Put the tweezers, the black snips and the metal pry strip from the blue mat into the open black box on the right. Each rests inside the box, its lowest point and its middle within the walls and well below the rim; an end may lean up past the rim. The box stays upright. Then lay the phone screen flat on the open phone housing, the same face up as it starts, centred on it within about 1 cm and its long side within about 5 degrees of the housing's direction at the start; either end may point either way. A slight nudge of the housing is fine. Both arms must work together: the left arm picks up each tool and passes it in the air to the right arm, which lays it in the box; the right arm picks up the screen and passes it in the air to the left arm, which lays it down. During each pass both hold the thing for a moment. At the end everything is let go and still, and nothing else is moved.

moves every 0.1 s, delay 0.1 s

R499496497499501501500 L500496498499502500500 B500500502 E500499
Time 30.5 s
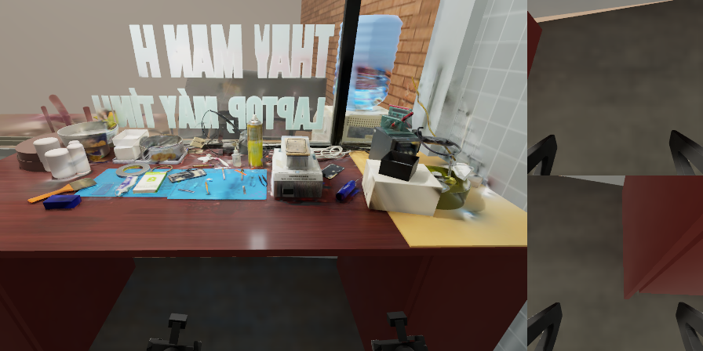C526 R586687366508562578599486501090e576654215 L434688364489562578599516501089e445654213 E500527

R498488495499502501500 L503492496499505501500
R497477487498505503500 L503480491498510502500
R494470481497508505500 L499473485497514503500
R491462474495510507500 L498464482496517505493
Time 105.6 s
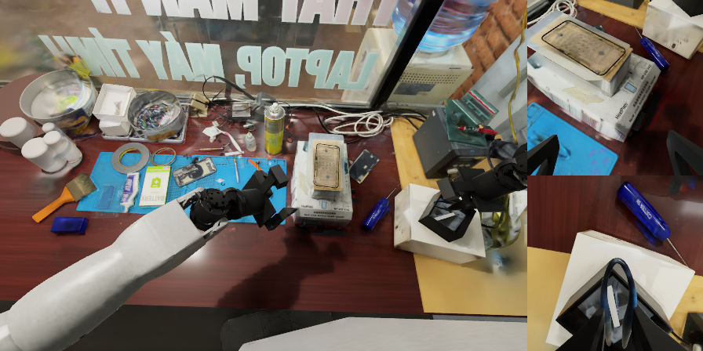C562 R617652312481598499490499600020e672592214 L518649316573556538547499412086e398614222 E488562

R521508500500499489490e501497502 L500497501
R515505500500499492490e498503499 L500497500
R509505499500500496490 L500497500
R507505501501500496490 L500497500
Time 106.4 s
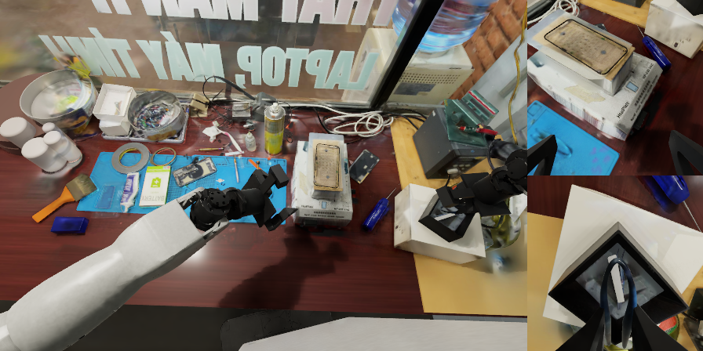C562 R627657312499600500488500599020e672591214 L518649317572557539548500412088e398614222 E488562

R502502502 L500498500
R502504502500500499490
R502503502
R501499502
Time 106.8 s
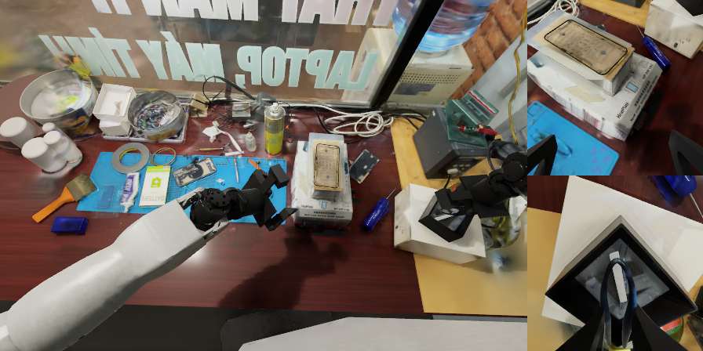C562 R627660311499600498489502599020e672592214 L518649316572557539548500412088e398614222 E488562

R501497503
R501497503
R500497503e498502499
R500498503e498502499
R500497503
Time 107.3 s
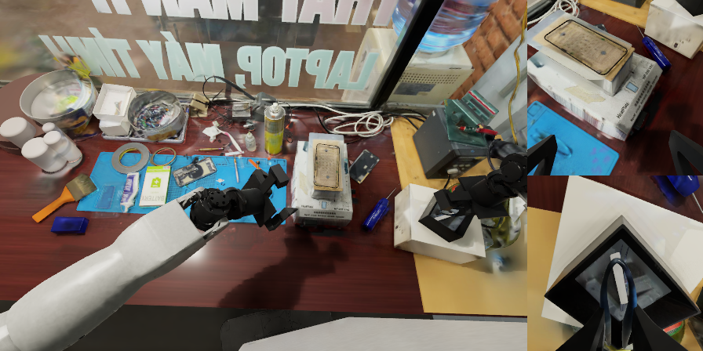C562 R627659312500600499489501599020e672592214 L518649317572557539548500412088e398614222 E488562

R501498501
R501498501
R500498501
R500498501
R501498501
R501498501
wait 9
R500502500
R500505500
R501505500
R501505500
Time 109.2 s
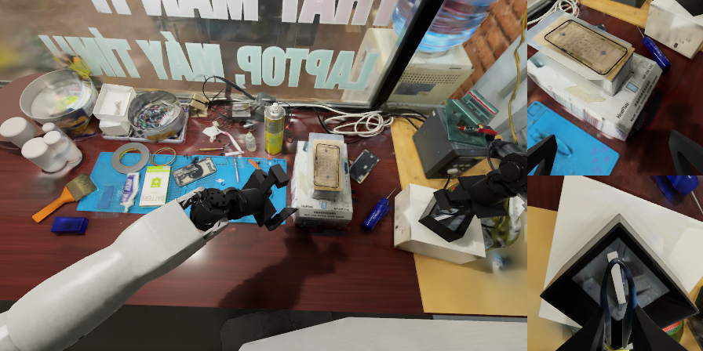C562 R628661312500600499489501599020e671593214 L518649317572557539548500412088e398614222 E488562

R500506501
R500506500
R500505500e496505497
R500506500e495506496
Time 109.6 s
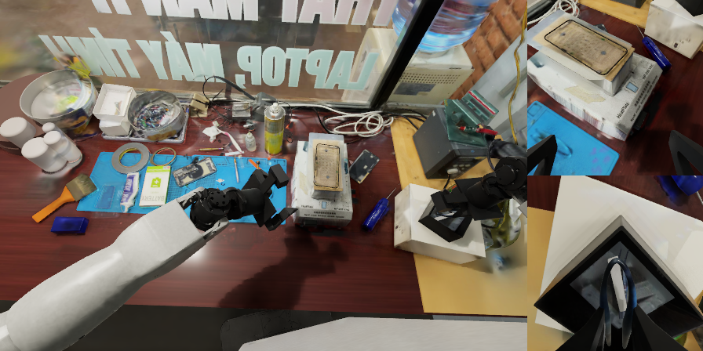C562 R628663312500600499489501599020e671594214 L518649317572557539548500412088e398614222 E488562

R500505501
R500506499
R501506500
R500505501
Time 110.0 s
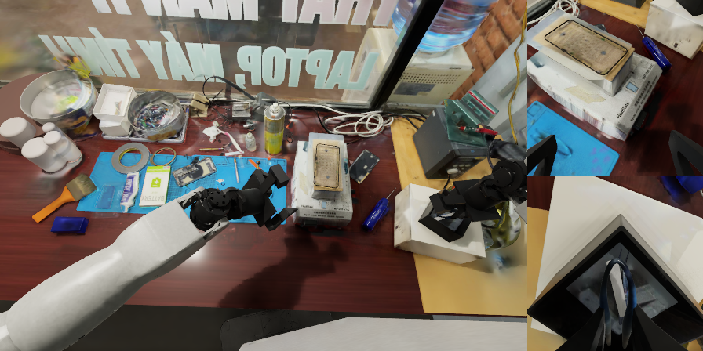C562 R628666312500600499489501599020e670596214 L518649317572557539548500412088e398614222 E488562

R500503500
hold
hold
hold
